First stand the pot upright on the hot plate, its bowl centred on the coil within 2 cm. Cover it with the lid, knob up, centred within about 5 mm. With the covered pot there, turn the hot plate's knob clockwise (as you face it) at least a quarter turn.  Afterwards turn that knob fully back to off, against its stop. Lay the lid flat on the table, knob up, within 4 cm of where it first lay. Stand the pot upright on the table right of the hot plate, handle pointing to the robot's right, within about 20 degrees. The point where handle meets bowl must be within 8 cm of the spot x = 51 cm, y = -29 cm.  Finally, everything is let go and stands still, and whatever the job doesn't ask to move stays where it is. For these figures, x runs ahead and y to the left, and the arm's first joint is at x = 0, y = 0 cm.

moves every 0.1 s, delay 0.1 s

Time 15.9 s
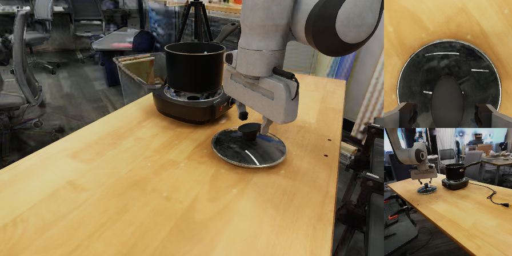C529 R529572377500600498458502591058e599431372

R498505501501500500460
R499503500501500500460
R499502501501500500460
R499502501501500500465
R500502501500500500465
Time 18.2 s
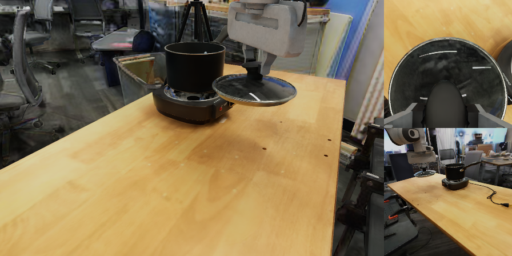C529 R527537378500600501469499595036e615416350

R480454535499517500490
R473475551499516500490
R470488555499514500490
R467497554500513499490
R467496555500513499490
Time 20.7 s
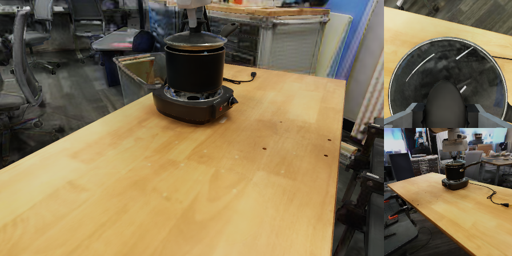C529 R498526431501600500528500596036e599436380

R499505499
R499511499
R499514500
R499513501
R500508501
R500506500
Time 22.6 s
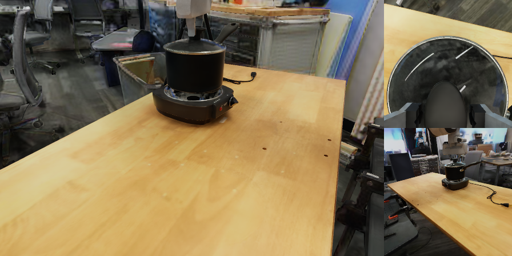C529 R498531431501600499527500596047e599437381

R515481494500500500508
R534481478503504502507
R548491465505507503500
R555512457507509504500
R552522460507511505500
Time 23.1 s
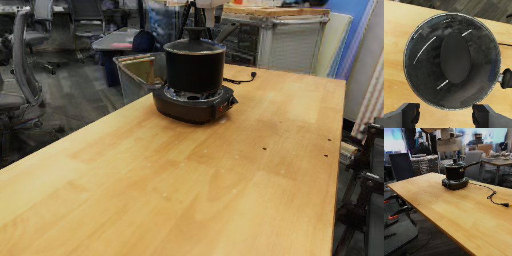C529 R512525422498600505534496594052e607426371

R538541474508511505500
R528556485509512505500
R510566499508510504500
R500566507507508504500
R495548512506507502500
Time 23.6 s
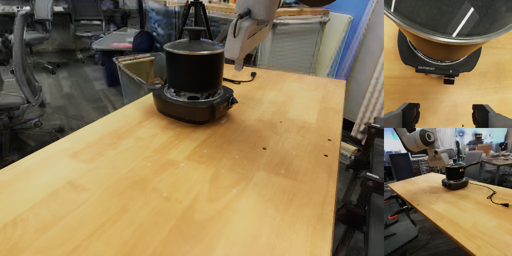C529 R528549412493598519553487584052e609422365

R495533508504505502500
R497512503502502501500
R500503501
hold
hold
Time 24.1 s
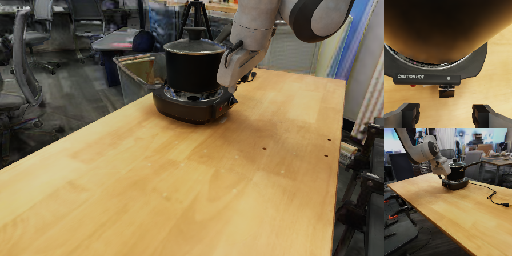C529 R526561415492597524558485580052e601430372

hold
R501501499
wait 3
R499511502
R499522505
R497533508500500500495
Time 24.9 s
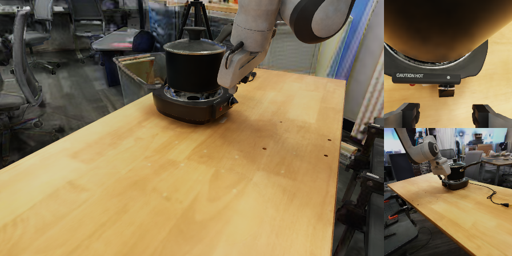C529 R527563415492597524558485580052e600431373

R495535509500500500495
R495524507501500500495
R497514504
R499503502501500500495
R499501501500500500495
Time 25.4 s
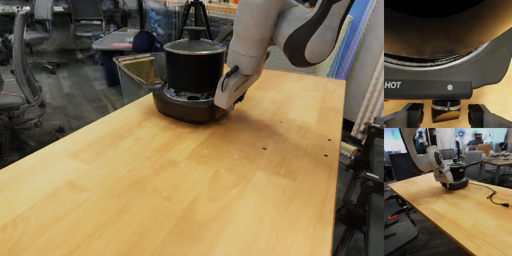C529 R526576418493597524558485580044e593439378

R499500501500500500495
R499500501500500500495
R499501500500500500495
R499501500500500500495
R499501500500500500495
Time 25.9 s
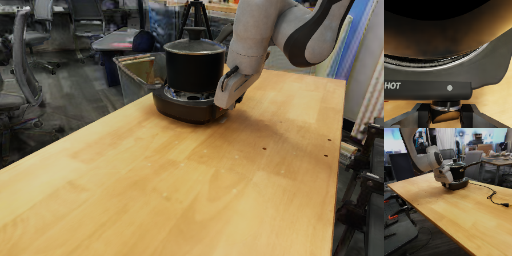C529 R526576418492597524558484580028e593439378

R499501500500500500495
R499501500500500500495
R499501500500500500508
hold
hold
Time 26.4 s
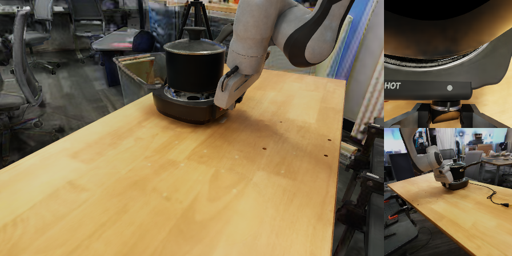C529 R526576418492597524558484580027e593440379

hold
R499501500498500502500
R499501500495500504500
R499501500490500507500
R499501499488500509500
R498500499486500510500
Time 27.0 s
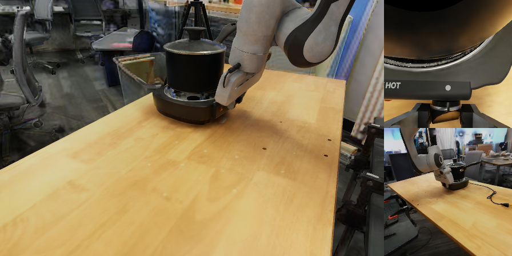C529 R525576418486598516558495581027e597441383

R498500499485500510500
R498500499485500511500
R498500499485500511500
R498500499485500511500
R498500499485500510500
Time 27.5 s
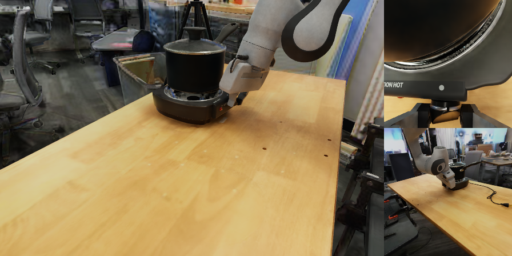C529 R525576417468594491557527578027e615449399

R498500499486500510500
R498500499486500510500
R498500499486499510500
R499500499487499509500
R499500499491499506500
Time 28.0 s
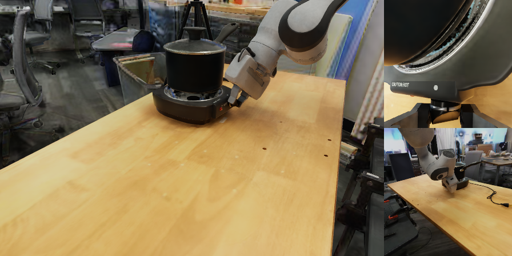C529 R525575417452582469550555567027e636464411

R499500499495499504500
R499500499498499502517
R499500499499499501517
R500500500504500496512
R501499502510500492500
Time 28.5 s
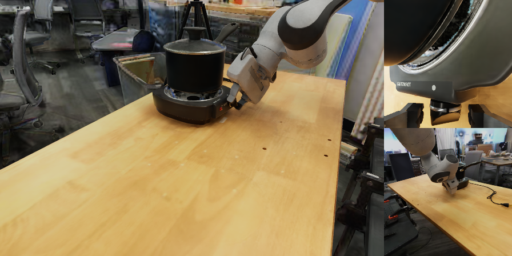C529 R524576417448577464546561564044e639469412

R500499501517500487500
R499499498520500485500
R501501500523500483500
R501501501524501483500
R501501502524501483500
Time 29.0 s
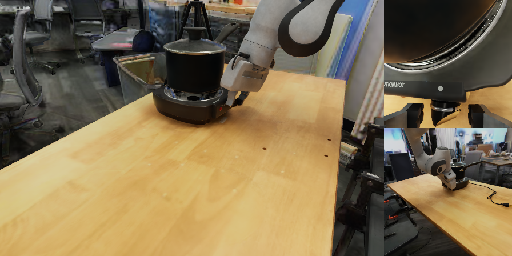C529 R525575417469595491556525579044e615449399

R502503501521500485500
R502501503515501490500
R501499504514501491500
R504500505515500489500
R502499503515500490500
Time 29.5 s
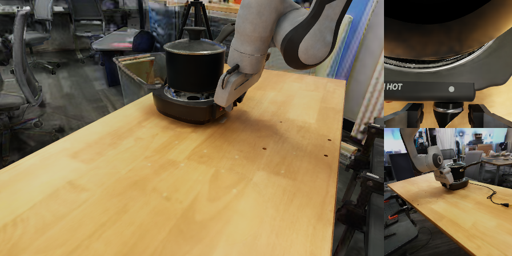C529 R526576418491597522558487581044e591440377

R498498498510500493500
R502499503504501497495
R503499505501501500495
R502499501500500500495
R501500499500500500495
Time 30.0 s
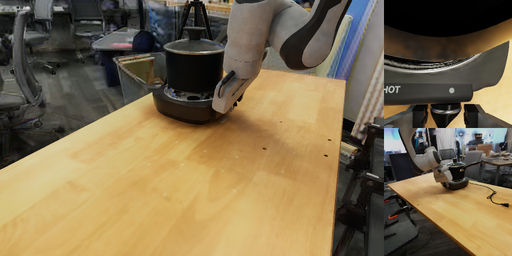C529 R525576419499594533556473578036e585439369

R501500499500500500495
R500499500500500500495
R500499500500500500495
R500499500500500500495
R500499499498500502508
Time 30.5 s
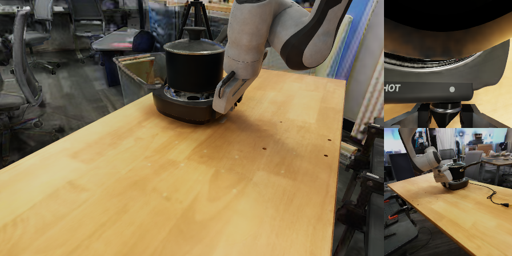C529 R525576418499594533556473578027e586439370

R500499499495500504500
R500500499489500508500
R499500499486500510500
R499499498484500512500
R499499498483500512500
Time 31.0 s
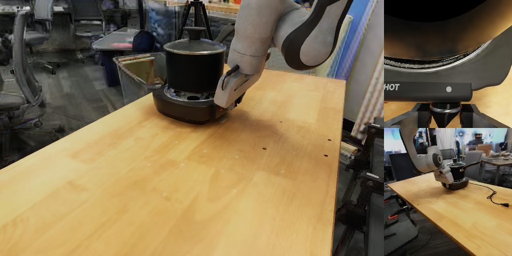C529 R525576418488597519558492581027e592440378

R499499498483500512500
R499499498483500512500
R499499498483500512500
R499499498483500512500
R499499498483500512500
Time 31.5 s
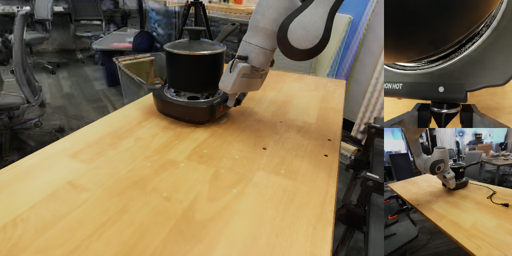C529 R525576417467594490557528578027e614448399

R500499498483499512500
R500499499484499511500
R500499499486499510500
R500499499490499507500
R500499499494499505500
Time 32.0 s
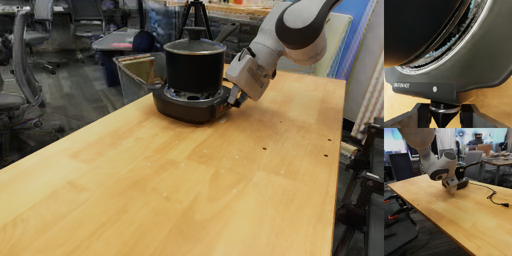C529 R524575417450580467548558566027e636465412

R500499499497499502500
hold
R501500500
R501500500
hold
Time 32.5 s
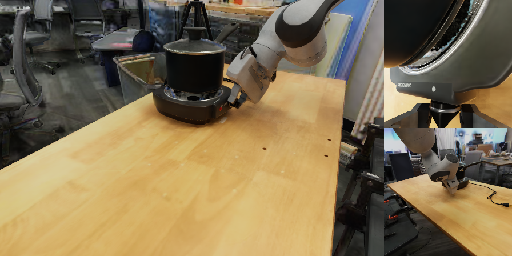C529 R524575417448577463546562563027e639468412

R501500500503500498500
R501500500506500496500
R501500500511500491500
R501500501514500489500
R501501501516500488500
R501500501517500488500
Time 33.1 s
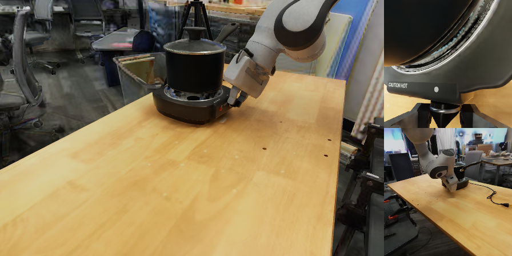C529 R524576417458587476552545572027e627457407

R501500501517500488500
R502500501517500488500
R502500501517500488500
R502500501517500488500
R502500501517500488500
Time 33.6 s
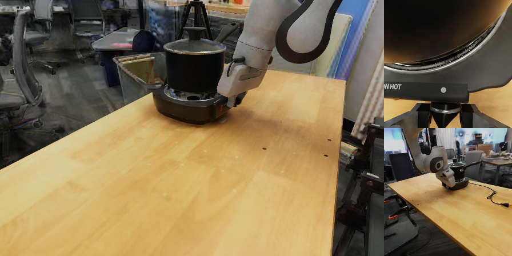C529 R525576418478598503558510581027e602442389

R502500501517501489500
R502500501516501489500
R502500501514500490500
R501500500510500493500
R501500500506500496500
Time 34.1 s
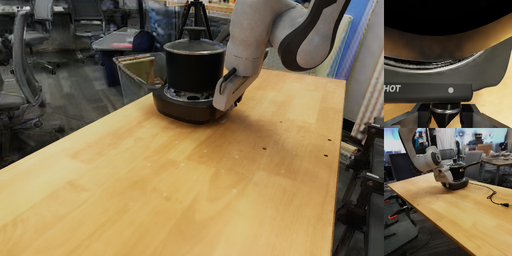C529 R525576418497595530557477579028e585439368

R501500500503500498517
R501500500501500500517
R500500499495501504512
R500500499490501508500
R501500500483500512500
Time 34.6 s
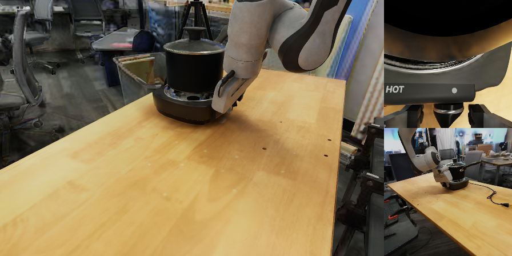C529 R525576418495596528558480579044e587440371

R501499499480499515500
R501500497479499515500
R500500498486500510500
R497499497484500512500
R494497494480500515500
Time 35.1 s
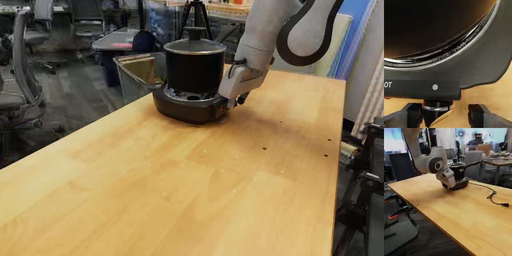C529 R526576418475597501559514580044e605444391

R497496498475499519500
R502498504477499518500
R498498499481499516500
R494498494487499510500
R495496497491500507500
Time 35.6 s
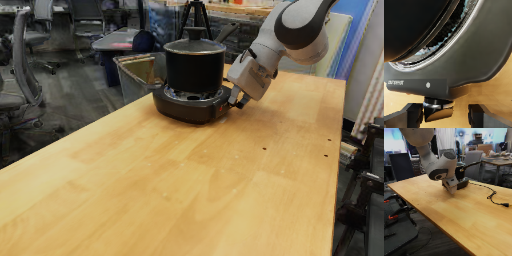C529 R525576417451581468549556567044e634463411

R500497501496500502495
R500498500499499501495
R499498499500499500495
R499498499500500500495
R500498501500500500495
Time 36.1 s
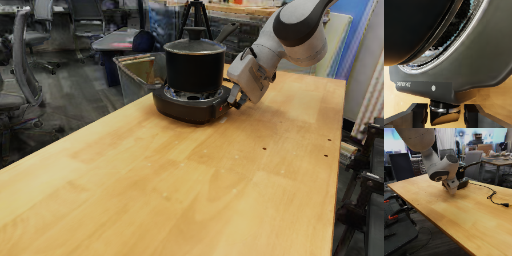C529 R524576417448577463546562564032e638468412

R500499500500500500495
R500499500500500500495
R500499500500500500495
R501499500503500497508
R501499501506500495500
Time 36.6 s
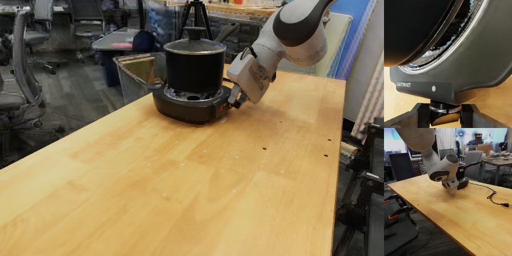C529 R524576417448577463546562564027e637466412

R501500501511500491500
R501500501515500489500
R501500501517501488500
R501500501518501488500
R501499501517501488500
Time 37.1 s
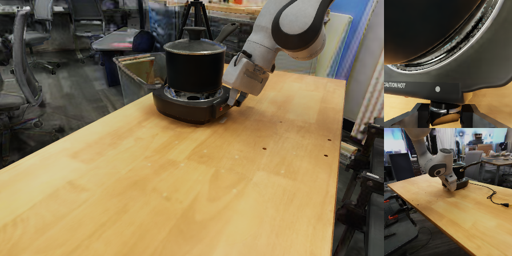C529 R525576417462591482554538575027e620452403

R501499501517500487500
R501499501517500487500
R501499501518500488500
R501499501518500488500
R501499501518500488500
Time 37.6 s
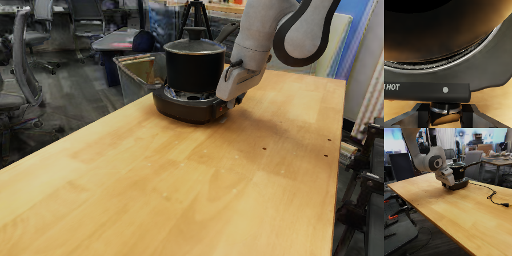C529 R525576418484598511558501581028e595440381

R501499501516500489500
R501499501515500490500
R501499501511500493500
R501500501508501495500
R501500501503500499500
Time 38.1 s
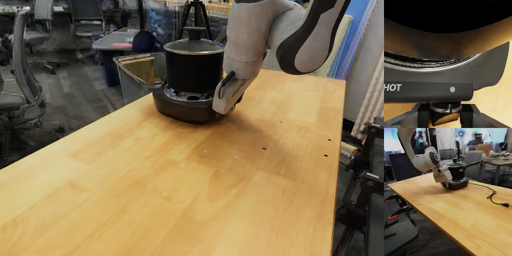C529 R525576418500594535556471578028e580440361

hold
hold
hold
R501500501501500499500
R501500501502500498500
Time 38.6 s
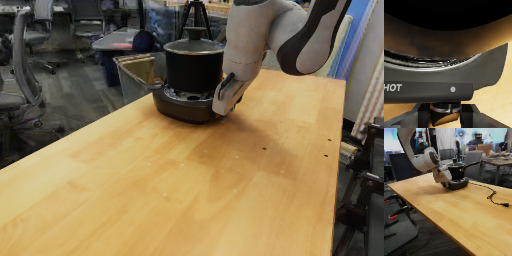C529 R525576418501593537555469577027e579440360

R500499501502500498519
R500499501501501499519
R500499500500501500513
hold
R500489495
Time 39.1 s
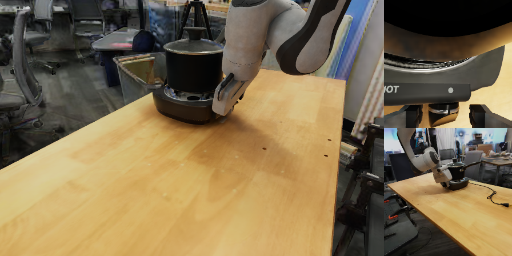C529 R526576419502592538555467577047e580439359

R500478490499500501500
R501458485497499501508
R503447484495497500508
R505440488492496499514
R506439490491495499510
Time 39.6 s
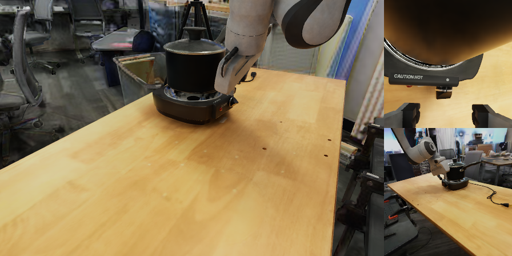C529 R526558414500594534553471580053e592428356

R503441492490493499516
R499440494491493498511
R487444503489492498515
R477448511489492498509
R463462522488492499507
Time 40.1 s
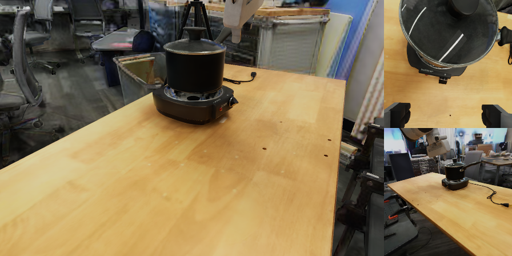C529 R522523415498599517540485590076e608419353

R456474528489492498500
R451488531490493498500
R452493532491494498500
R464495523493495499500
R475495516495497500500
